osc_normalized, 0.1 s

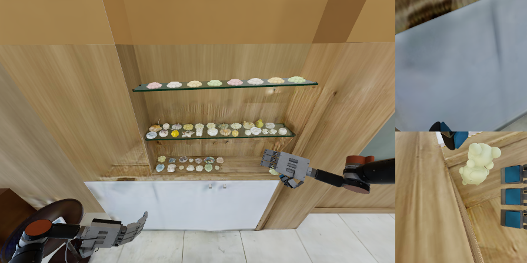R 643 -432 104, 59 -37 -71, -78 -50 -38, 66, tips -100 -55 142, -116 -135 144, -89 -153 141, -63 -170 138. L 462 429 -75, 89 27 -37, 28 -96 -4, 145, tips -105 36 147, -157 205 127, -127 222 126, -95 235 127. Base. Camera 122 1 691, 85 1 -53, 1 -100 -1

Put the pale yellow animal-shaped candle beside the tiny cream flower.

[0.016, 0.000, -0.025, 0.001, 0.012, -0.014, 0.03, 0.000, 0.000, 0.000, 0.000, 0.000, 0.000, 0.000, 0.000, 0.000, 0.000, 0.000, 0.000, 0.000, 0.000, 0.000, 0.000, 0.000, 0.000, -0.99, 0.000, 0.000, 0.000, 0.000, 0.000, 0.000, 0.000, 0.000, 0.000, 0.000, 0.000, 0.000, 0.000, 0.000, 0.000]
